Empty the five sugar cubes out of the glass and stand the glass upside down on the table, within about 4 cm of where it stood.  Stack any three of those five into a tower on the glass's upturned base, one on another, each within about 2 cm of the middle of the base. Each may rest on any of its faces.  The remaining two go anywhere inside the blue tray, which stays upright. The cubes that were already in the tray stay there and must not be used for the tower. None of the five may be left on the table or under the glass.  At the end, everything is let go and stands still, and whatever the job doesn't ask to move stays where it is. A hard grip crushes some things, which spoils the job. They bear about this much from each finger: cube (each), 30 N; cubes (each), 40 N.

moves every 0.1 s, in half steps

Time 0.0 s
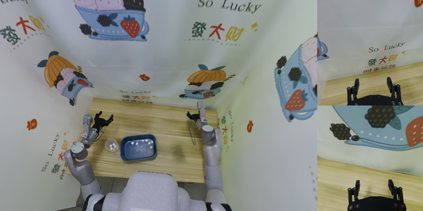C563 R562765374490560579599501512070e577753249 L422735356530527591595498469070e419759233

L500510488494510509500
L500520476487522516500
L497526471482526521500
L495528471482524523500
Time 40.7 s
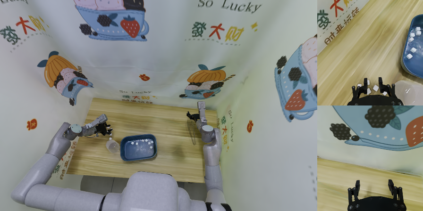C563 R562765374490560579599501512070e577753249 L418774347552578535550506413028e371693251

L477518506491528525500
L475518506491528527500
L477518504491528527500
L477518502491526525500
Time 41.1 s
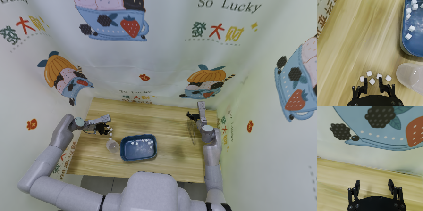C563 R562765374490560579599501512070e577753249 L412779347541589520530508405028e373693260

L478520500491528525500
L478520500491528525500
L487510502495516515500
L489510502496514513500
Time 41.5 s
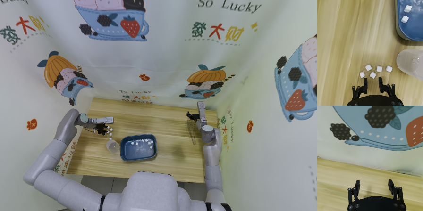C563 R562765374490560579599501512070e577753249 L408782347530595510513506401028e376694267

L484512499493516515500
L488512500494516513500
L491506503496510509500
L492506501496510509500
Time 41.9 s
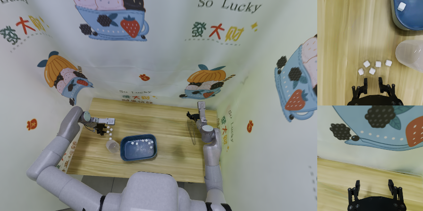C563 R562765374490560579599501512070e577753249 L406785347522598504503503400028e378694271

L492506499496512509500
L492508499496512509500
L490508500496510509500
L492506501496508509500
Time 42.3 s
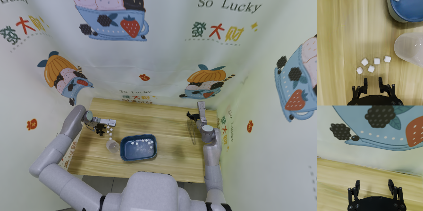C563 R562765374490560579599501512070e577753249 L404786347515599500496501400028e379694274

L496502499499504504500
hold
hold
hold
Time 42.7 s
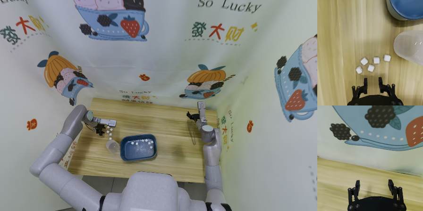C563 R562765374490560579599501512070e577753249 L404786346514599500495500400028e380694274

hold
L521512494500500500494
L537522484500502500494
L531520483
L525522486
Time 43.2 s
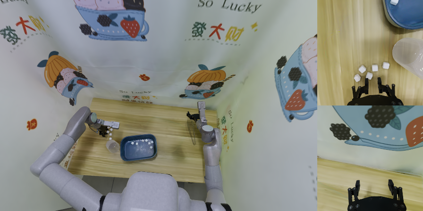C563 R562765374490560579599501512070e577753249 L409789345514599500494501400023e380694274

L522524490
L525524486
L520520489
L514514492
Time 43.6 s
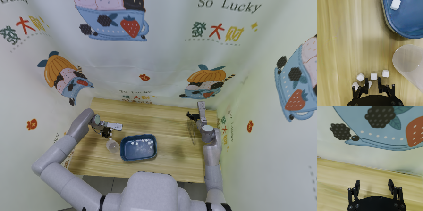C563 R562765374490560579599501512070e577753249 L413793343514599500494501400023e380695275

L507514493
L503514496e504494509
L502516498e506494511
L498514502
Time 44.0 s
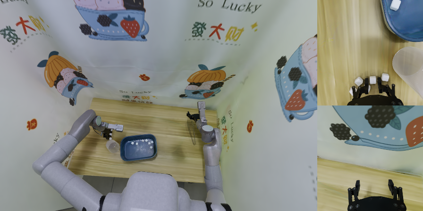C563 R562765374490560579599501512070e577753249 L413796343514599500494501400023e381695276

L500514502
L498512498
L498508498500500500487
L500504498500498500487
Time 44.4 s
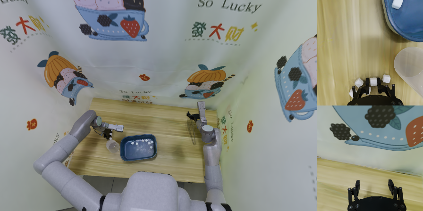C563 R562765374490560579599501512070e577753249 L413798343514599500494501400017e381695277

L500502498498498500490
L500500498498500500494
L498502498500500502494
L498502500500500502494
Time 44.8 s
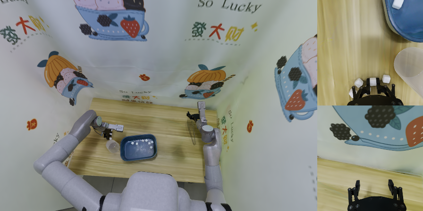C563 R562765374490560579599501512070e577753249 L413798343514599500494501400015e381695277

L500500500500500500504
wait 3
L500472498
L500446498
L506412503
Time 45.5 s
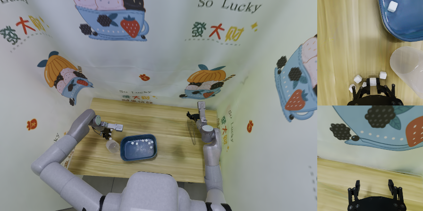C563 R562765374490560579599501512070e577753249 L413791341514599498494499400015e380693275

L512396500
L539406487
L562424471
L570452462
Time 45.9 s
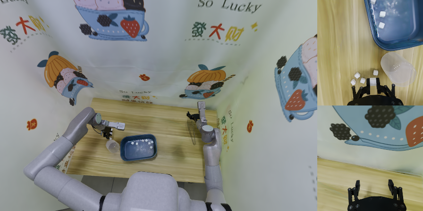C563 R562765374490560579599501512070e577753249 L422775337514599499495500400015e378689270

L565470465
L561480466
L561494466e505486507
L561508466e508488514
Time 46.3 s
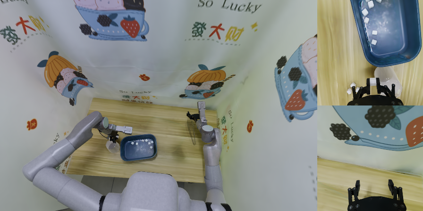C563 R562765374490560579599501512070e577753249 L434773329514599500495500400015e378687270

L557516466
L557522466
L557530464
L557530464
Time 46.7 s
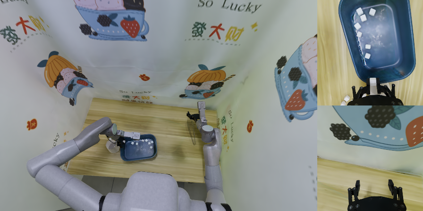C563 R562765374490560579599501512070e577753249 L445778323514599500495501400015e380688274

L557530464
L557534464
L555534465
L533518477
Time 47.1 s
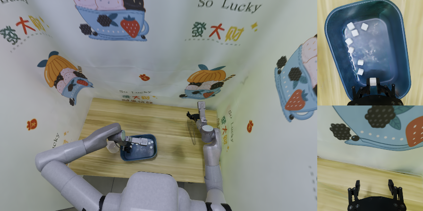C563 R562765374490560579599501512070e577753249 L455784316514599500495500400015e383691279

L516524491
L508534499
L507538495
L505530495
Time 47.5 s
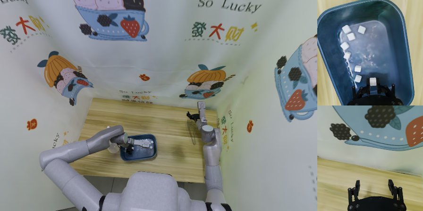C563 R562765374490560579599501512070e577753249 L457790315514599500494501400015e384694280

L505518497
L502516498
L502516502
L500516502
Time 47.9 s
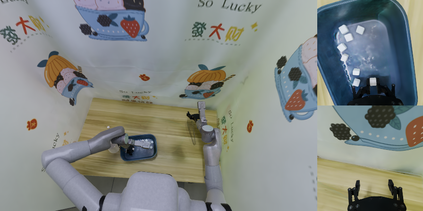C563 R562765374490560579599501512070e577753249 L457794315514599500494500400015e385696281

L500514502
L500514502
L502512502
L502510502
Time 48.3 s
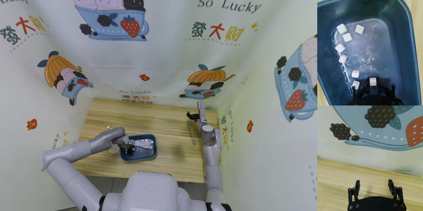C563 R562765374490560579599501512070e577753249 L457796315514599499494500400015e385697282

L500506502
hold
hold
hold
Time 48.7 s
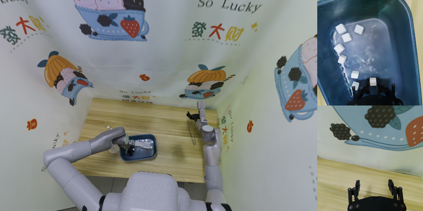C563 R562765374490560579599501512070e577753249 L457797315514599499494500400015e385697282

L500500502500500500514
L502500502500500500511
L500500500500500500508
L500498500
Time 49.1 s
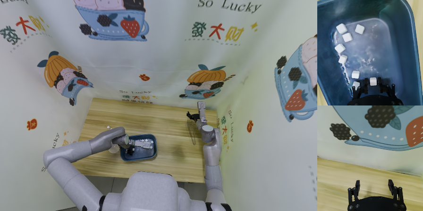C563 R562765374490560579599501512070e577753249 L457797315514599499494500400025e385697282

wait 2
L500472500
L500444500
L481422513502504500500
L461414524502510500500
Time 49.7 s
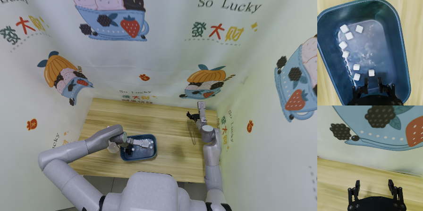C563 R562765374490560579599501512070e577753249 L454786315514599498491499400025e383692279

L436422537504514499500
L423434543504516499500
L422450541502512500500
L430460536502510500500
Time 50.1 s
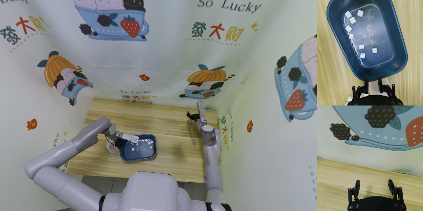C563 R562765374490560579599501512070e577753249 L441774322514599497480500402025e378686271

L440468530502510500500
L437480531500512500500
L433488533500512500500
L433494533500510500500
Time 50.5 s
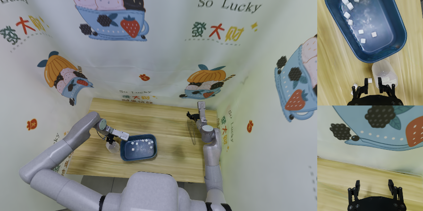C563 R562765374490560579599501512070e577753249 L428770328514599496470500405025e376685267

L434504531500512500500
L432512530502512502500e502488502
L434518527500510502500e503486507
L458534521500506500500
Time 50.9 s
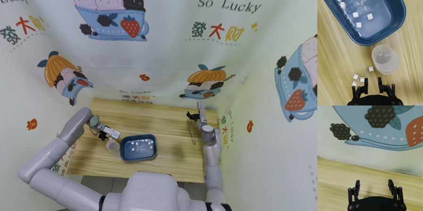C563 R562765374490560579599501512070e577753249 L416773333513599495462501408025e377684268

L477548514500502500500
L487552502
L489542502500502502500
L494528501
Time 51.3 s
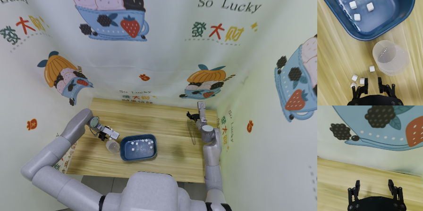C563 R562765374490560579599501512070e577753249 L414782334513599495460500408025e378685270

L496524499
L498522502
L496522499e506496511
L498518500e506494509
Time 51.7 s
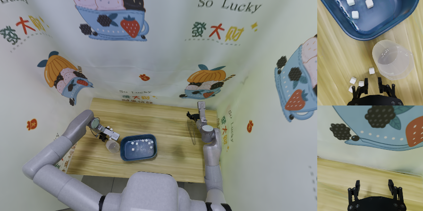C563 R562765374490560579599501512070e577753249 L413786334512599495460500408025e379686272

L498514502500502500500
L499512504
L498514502
L498512500
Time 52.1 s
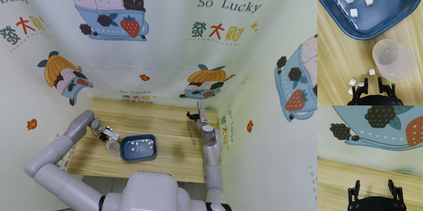C563 R562765374490560579599501512070e577753249 L413788335513599495460500409025e379686273

L498508500
hold
hold
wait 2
L504514501
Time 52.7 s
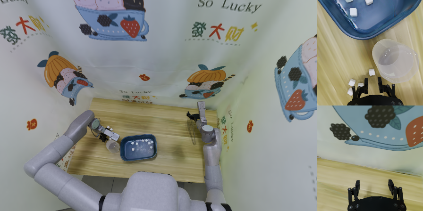C563 R562765374490560579599501512070e577753249 L413789335513599495460501409025e379686273

L506526499
L505530495
L503522494
L500516498
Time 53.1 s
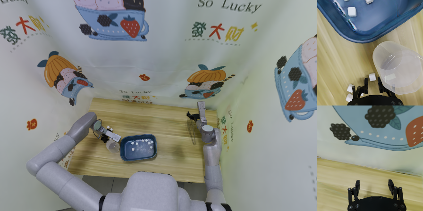C563 R562765374490560579599501512070e577753249 L414794334513599495459501409025e380687275

L500514500
L500514500
L500514498
L500514500
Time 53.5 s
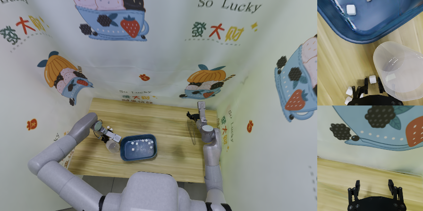C563 R562765374490560579599501512070e577753249 L414797334513599495460501409025e381688276

L498514500
L500508500500498500484e498512498
L500502498500498500484e497510495
L500500498498498500488
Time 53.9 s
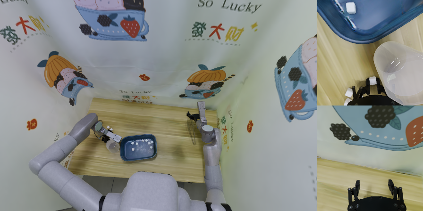C563 R562765374490560579599501512070e577753249 L414798334513599495460501408016e381689276

L500500498498500500494
L500500500500500500494
L500500500500500500494
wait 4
L500468500
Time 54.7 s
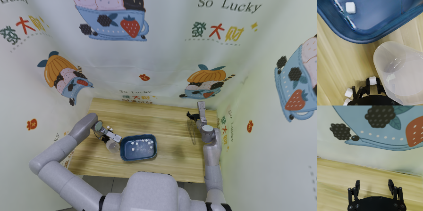C563 R562765374490560579599501512070e577753249 L413797334512599494460500408016e381689275

L500434500
L503400505
L505386505
L533394498504494499490
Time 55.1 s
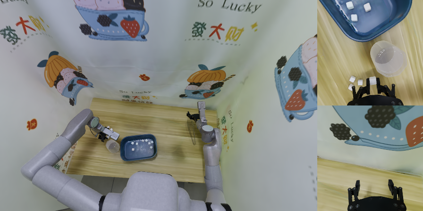C563 R562765374490560579599501512070e577753249 L414779333512599494461499408016e378685270

L557408488504488499490
L571448476502490498504
L571480476502490498500
L572498472500488498500
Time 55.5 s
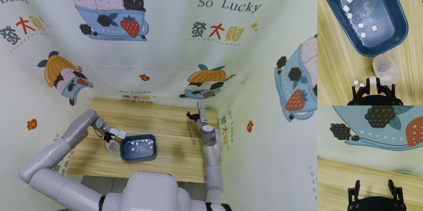C563 R562765374490560579599501512070e577753249 L427770329513599496470500404016e377683268

L548498482500494500490e508482512
L546506482500494500490e511480518
L554514481502490502504
L568520474500490500500
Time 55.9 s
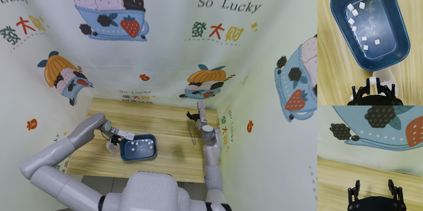C563 R562765374490560579599501512070e577753249 L438772325514599498478501403016e379680272

L544514480
L542518479500494500500
L553526479500490500500
L564534471498492500500
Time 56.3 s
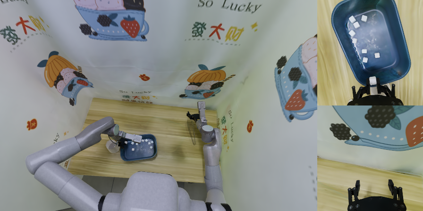C563 R562765374490560579599501512070e577753249 L448776321514599498484501401016e382681277

L542522481
L542522479500494502500
L555528479500490500500
L565534469498492500500
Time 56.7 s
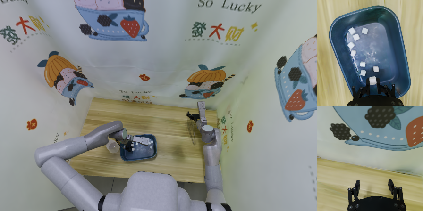C563 R562765374490560579599501512070e577753249 L458782318514599499491500400016e386684282

L542522479
L525530486500498500500
L515538495
L512542490498498500500
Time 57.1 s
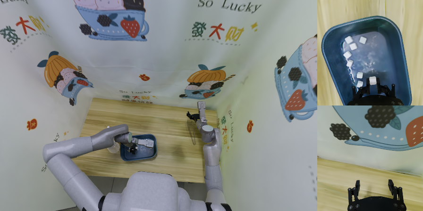C563 R562765374490560579599501512070e577753249 L463788315514599500493501400016e389689286

L511534494
L507522497
L504518499
L502516500
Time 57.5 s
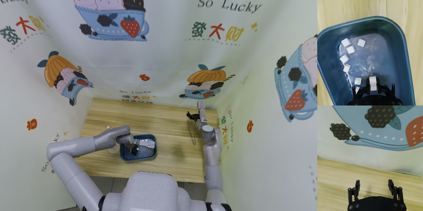C563 R562765374490560579599501512070e577753249 L464793315514599499493500400016e391692288

L500516500
L500516500
L500516500
L500514500
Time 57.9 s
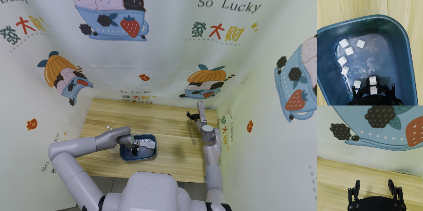C563 R562765374490560579599501512070e577753249 L465795315514599499494500400016e391693289

L498514502
L498508502
L500504500
hold
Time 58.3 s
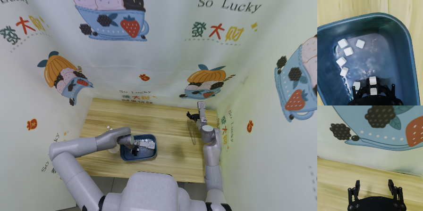C563 R562765374490560579599501512070e577753249 L464797315514599499493500400016e391694289

hold
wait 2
L500500502502498500514
L500500500500498500510
L500500498500500500507
